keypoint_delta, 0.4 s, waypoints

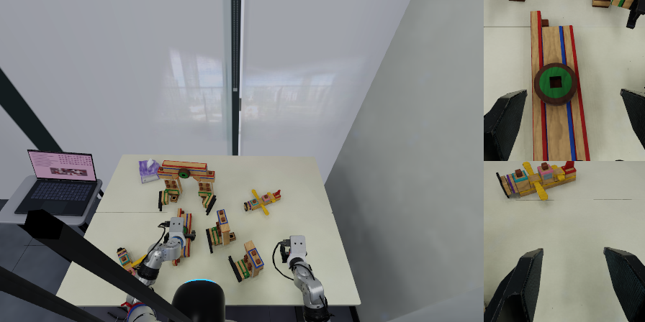R 200 850 370, -3 51 86, 100 1 3, 49. L -217 900 437, 0 69 73, 100 -1 1, 79. Camera 1000, 2 73 68, 100 -2 0

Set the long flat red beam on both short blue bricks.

R500500500505500500496500500 L491528512489508500481506483
